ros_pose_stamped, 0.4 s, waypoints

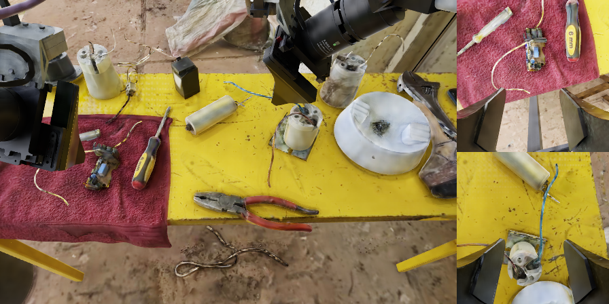R 394 -95 137, 27 59 -76, 95 -29 11, 71. L 270 235 136, 54 -17 -83, -30 -95 0, 66. Camera 37 17 479, 54 -5 -84, -5 -100 3
right_pose: {position: {x: 0.3945, y: -0.0952, z: 0.1368}, orientation: {x: -0.742, y: -0.572, z: -0.310, w: 0.162}}
right_gripper: {position: 0.0706}
left_pose: {position: {x: 0.2703, y: 0.2349, z: 0.1364}, orientation: {x: 0.945, y: -0.144, z: 0.292, w: 0.046}}
left_gripper: {position: 0.0661}

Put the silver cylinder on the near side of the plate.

right_pose: {position: {x: 0.4037, y: -0.0256, z: 0.1253}, orientation: {x: -0.578, y: -0.764, z: -0.248, w: 0.145}}
right_gripper: {position: 0.0705}
left_pose: {position: {x: 0.2704, y: 0.2349, z: 0.1362}, orientation: {x: 0.944, y: -0.144, z: 0.292, w: 0.046}}
left_gripper: {position: 0.0656}
